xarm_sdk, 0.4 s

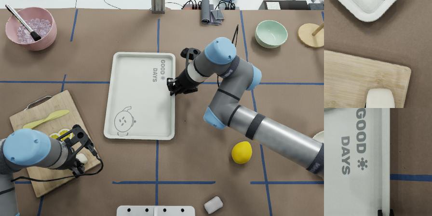R 542 -70 23, -1 39 -92, -3 -92 -39, 12. L 269 274 38, 0 0 -100, -75 -66 0, 30. Camera 194 -16 794, 34 -1 -94, 0 -100 1
right.set_servo_cartesian([541.8, -69.6, 22.8, -157.0, 1.2, -1.5])
right.set_gripper_position(114)
left.set_servo_cartesian([269.2, 274.0, 37.7, 179.7, 0.1, -48.9])
left.set_gripper_position(289)

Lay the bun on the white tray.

right.set_servo_cartesian([541.9, -69.6, 22.7, -157.0, 1.2, -1.5])
right.set_gripper_position(0)
left.set_servo_cartesian([277.0, 268.4, 82.3, 179.7, 0.1, -49.0])
left.set_gripper_position(284)
